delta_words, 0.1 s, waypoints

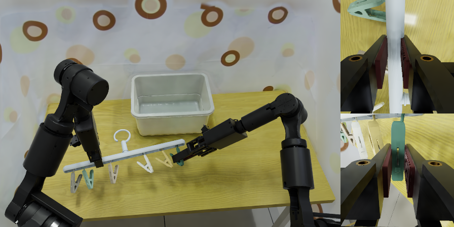R 27 805 496, -77 63 -7, 58 75 32, 12. L -218 781 474, -1 100 1, -27 -1 96, 14. Camera 914, 0 76 65, 100 0 0

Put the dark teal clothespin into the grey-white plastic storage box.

R right 1 up 3 away 3 tipnear 1 tipright 1 close 12 L right 1 away 1 tipaway 0 close 14
